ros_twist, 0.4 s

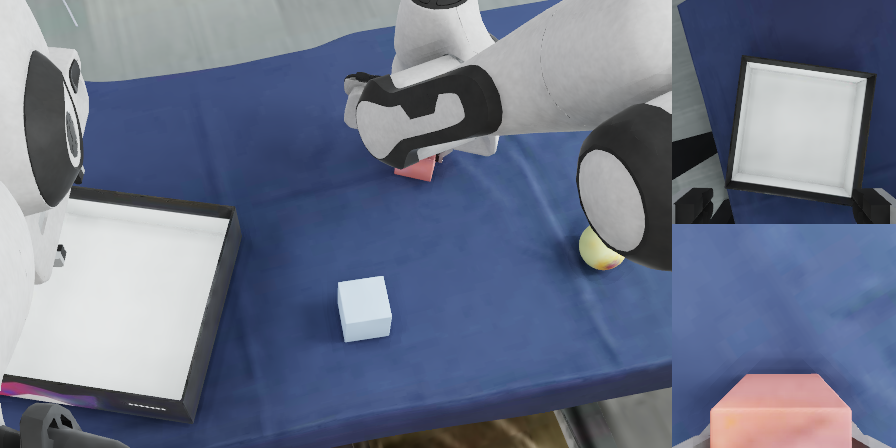R 674 -178 30, 0 0 -100, -53 -85 0, 41. L 536 248 272, 0 0 -100, 95 -31 -1, 78. Camera 57 123 939, 50 -15 -85, -29 -96 0

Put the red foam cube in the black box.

right_twist: {linear: {x: -0.002, y: 0.001, z: 0.040}, angular: {x: 0.01, y: -0.01, z: 0.01}}
right_gripper: {position: 0.039}
left_twist: {linear: {x: 0.006, y: -0.011, z: -0.011}, angular: {x: -0.23, y: 0.06, z: 0.07}}
left_gripper: {position: 0.078}
